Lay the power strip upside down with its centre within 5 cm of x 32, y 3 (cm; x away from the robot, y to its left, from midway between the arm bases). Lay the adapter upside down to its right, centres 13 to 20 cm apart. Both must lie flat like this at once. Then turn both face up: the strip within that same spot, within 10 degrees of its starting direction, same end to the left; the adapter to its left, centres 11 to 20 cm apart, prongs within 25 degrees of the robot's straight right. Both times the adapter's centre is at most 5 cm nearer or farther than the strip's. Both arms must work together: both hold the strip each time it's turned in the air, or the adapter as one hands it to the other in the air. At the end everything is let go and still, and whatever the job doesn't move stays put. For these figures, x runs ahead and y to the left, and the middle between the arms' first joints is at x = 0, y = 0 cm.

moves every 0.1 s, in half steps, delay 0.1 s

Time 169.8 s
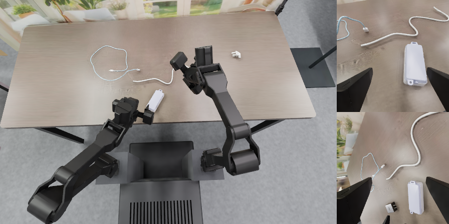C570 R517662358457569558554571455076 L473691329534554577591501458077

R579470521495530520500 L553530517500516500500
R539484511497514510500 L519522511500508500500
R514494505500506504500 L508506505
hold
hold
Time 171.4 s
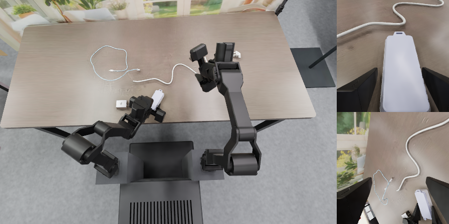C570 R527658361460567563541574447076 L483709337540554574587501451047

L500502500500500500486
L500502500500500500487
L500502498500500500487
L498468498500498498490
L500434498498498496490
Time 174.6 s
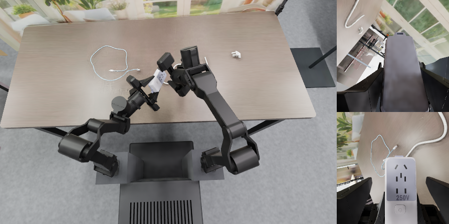C570 R492663353441566547554575462076 L491663343570490571450422538046

R483516509500500502460
R496506502500500500460
R500502500500500500470
R500500500500500500486
R500500498500498500488
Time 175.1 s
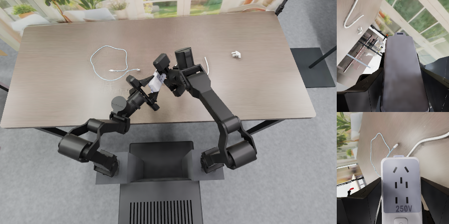C570 R490665354440565546553576461045 L491662343569489571450422537046

R500500500500500500488
R500502500500500500488
L500498500500500500531
L498500500500500500531
L500500500500500500524
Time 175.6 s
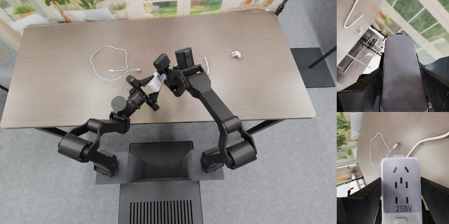C570 R490665354440566546553576461045 L491662343570489571450422538074

hold
R515492489502498496490 L458518501494490500500
R528486476505494492490 L416538503490480501500
R496522472520468469490 L376524520494466500500
R458566473532442446490 L365496535504458498500
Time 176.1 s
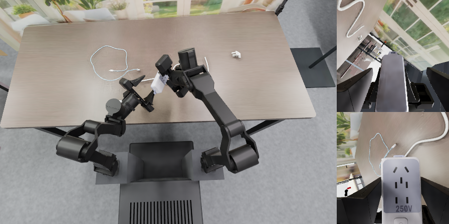C570 R492665350442568545561573469045 L477667344560493579446423534076

R443580476538424436490 L359480545508454501500
R451568483538420436490 L359478545506456502500
R457560485536420440490 L367478541504458502500
R457560485534416442490 L373480540500460502500
R461566485532414446490 L400480534500470500500
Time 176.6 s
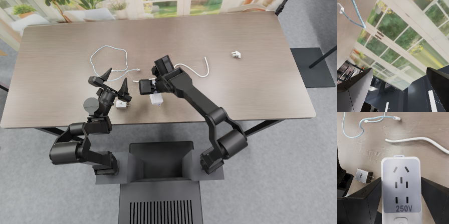C570 R479684344456584531585528543045 L444662355527489596438422509076

R459570487529414448490 L416484529500478500500
R472578492523432459490 L457490515502490500500
R486582497514450471490 L488496505
R498570502505478486490
R498552502502492496490
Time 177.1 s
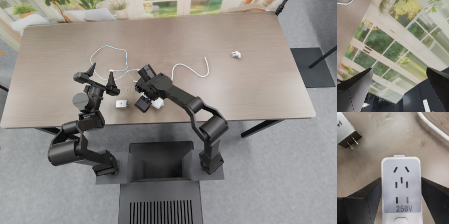C570 R475704341469592524553496585045 L433660359517489598438422502076

R498524500
R500508500
hold
hold
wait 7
R500502500500500500532
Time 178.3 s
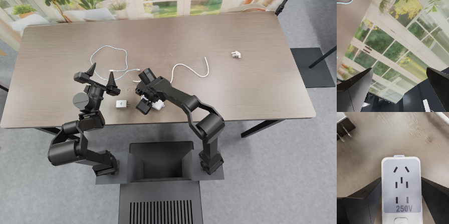C570 R474707341468592525554496584045 L433660359518489598438422502076

R500500500500500500532
R500500500500500500524
hold
R504472496
R510446493
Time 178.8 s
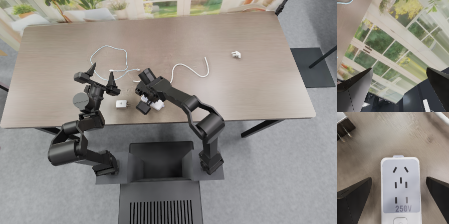C570 R475705341468592525554496584077 L433660359517489598438422502076

R513420491
R515410491
R513420491
R511434491
R506466494
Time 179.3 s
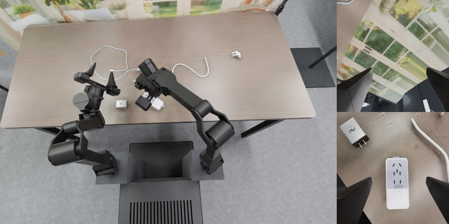C570 R477686339468592525554496584077 L433660359517489598438422502076

R502490498
hold
hold
hold
hold
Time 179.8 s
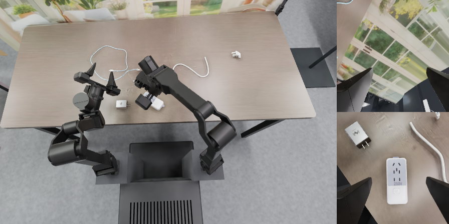C570 R478684339468592525554496584077 L433660359517489598438422502076

hold
hold
hold
hold
hold
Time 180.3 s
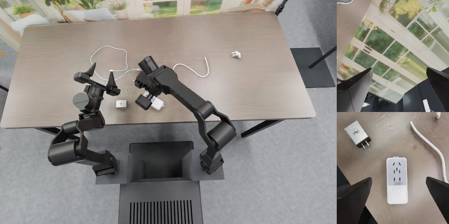C570 R478684339468592525554496584077 L433660359518489598438422502076

hold
hold
hold
hold
hold
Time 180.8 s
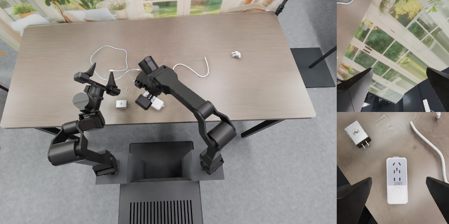C570 R478684339468592525554496584077 L433660359518489598438422502076

done
